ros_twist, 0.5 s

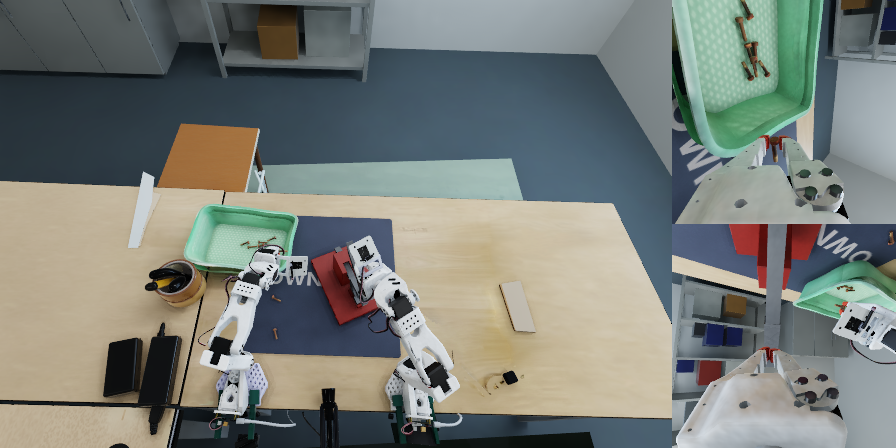R 203 -52 200, 73 43 -53, -52 85 -2, 0. L 284 132 109, 76 -16 -63, 63 -6 78, 9. Camera -103 -3 871, 52 -1 -85, 2 -100 2

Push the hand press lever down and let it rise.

right_twist: {linear: {x: 0.000, y: 0.000, z: 0.000}, angular: {x: 0.00, y: 0.00, z: 0.00}}
right_gripper: {position: 0.000}
left_twist: {linear: {x: 0.058, y: 0.083, z: -0.009}, angular: {x: 0.07, y: 0.08, z: 0.26}}
left_gripper: {position: 0.000}
